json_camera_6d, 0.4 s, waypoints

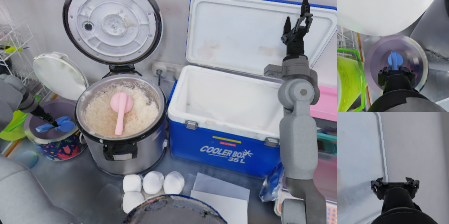R 413 -340 748, 10 -98 16, -4 -16 -99, 102. L -536 58 1088, 13 48 87, 86 38 -33, 28. Camera 1027, 2 -64 -77
{"right": {"position": [0.413, -0.340, 0.748], "rotation": [-0.995, -0.091, 0.051, -0.036, -0.160, -0.986], "gripper": 0.102}, "left": {"position": [-0.536, 0.058, 1.088], "rotation": [0.488, -0.794, 0.362, 0.863, 0.378, -0.334], "gripper": 0.028}}

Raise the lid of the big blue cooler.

{"right": {"position": [0.413, -0.340, 0.748], "rotation": [-0.995, -0.091, 0.052, -0.037, -0.161, -0.986], "gripper": 0.102}, "left": {"position": [-0.537, 0.068, 1.099], "rotation": [0.487, -0.795, 0.362, 0.864, 0.377, -0.334], "gripper": 0.052}}
